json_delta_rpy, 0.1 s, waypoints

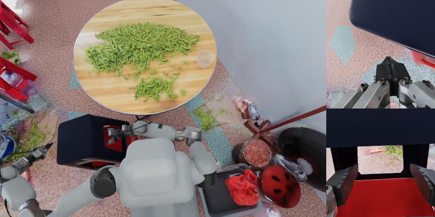R 288 383 685, -5 93 -35, 100 5 -1, 71. L 265 700 745, 67 -29 -69, -69 -60 -41, 0. Camera -6 -40 1935, 36 -2 -93, -9 -100 -1

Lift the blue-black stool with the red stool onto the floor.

{"right": {"position": {"x": -0.7, "y": 8.5, "z": 4.5}, "rotation": {"roll": 0.6, "pitch": 0.5, "yaw": 0.0}, "grip": 0.69}, "left": {"position": {"x": 3.8, "y": -17.6, "z": -33.0}, "rotation": {"roll": -0.6, "pitch": -0.2, "yaw": 0.0}}}
